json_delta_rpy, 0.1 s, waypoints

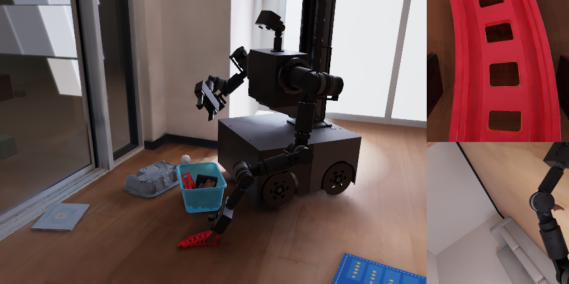R 400 55 479, 38 88 -30, -57 -4 -82, 86. L 495 410 39, 40 -22 -89, -48 -88 0, 61. Camera 944 1683 950, -32 -88 -34, -94 34 0

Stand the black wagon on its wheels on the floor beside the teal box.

{"right": {"position": {"x": -2.2, "y": 2.0, "z": -2.2}, "rotation": {"roll": -0.5, "pitch": 0.5, "yaw": -0.1}}, "left": {"position": {"x": -10.2, "y": 1.3, "z": 85.8}, "rotation": {"roll": 0.1, "pitch": -0.1, "yaw": -0.2}, "grip": 0.72}}
